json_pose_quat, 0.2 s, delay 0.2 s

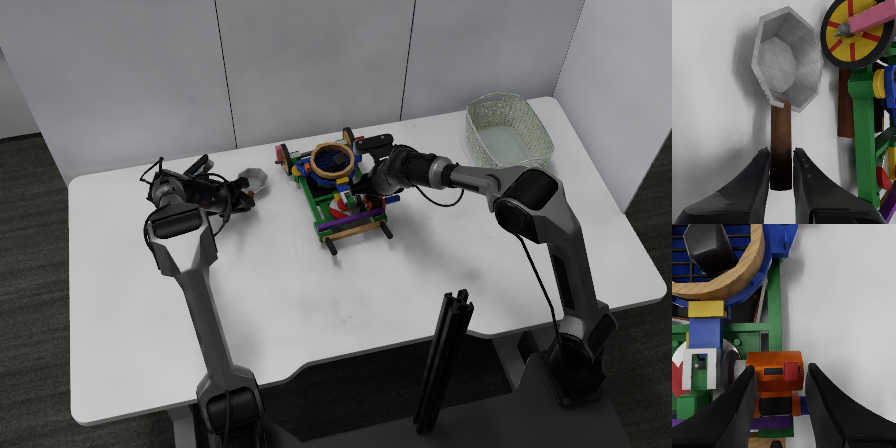R 439 -46 93, 49 5 -87, 12 -99 1, 32. L 494 227 42, 24 -66 -71, -2 -74 68, 14. Camera -433 230 1231, 57 -12 -81, -21 -98 0
{"right": {"position": [0.439, -0.046, 0.093], "rotation": [0.012, -0.965, -0.057, -0.256], "gripper": 0.032}, "left": {"position": [0.494, 0.227, 0.042], "rotation": [0.361, 0.925, 0.032, 0.117], "gripper": 0.014}}

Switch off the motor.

{"right": {"position": [0.443, -0.046, 0.093], "rotation": [0.017, -0.964, -0.057, -0.260], "gripper": 0.033}, "left": {"gripper": 0.000}}
